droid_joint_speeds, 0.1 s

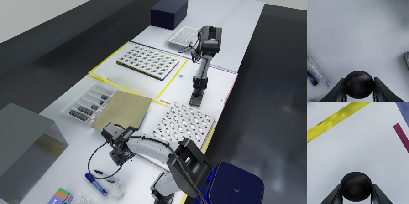R joints -77 78 50 -48 -9 -38, 83 -592 90, 20 -21 -96, -63 -77 3, 31. L joints -16 68 42 -48 3 13, 224 261 89, 26 -14 -96, -49 -87 -1, 31. Camera -51 599 888, 24 -64 -73, -93 -35 0

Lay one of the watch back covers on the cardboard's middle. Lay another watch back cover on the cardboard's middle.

[0.00, -0.01, -0.08, 0.05, -0.02, -0.01, 0.74, -0.02, 0.05, -0.02, 0.04, -0.02, -0.02, 0.75]
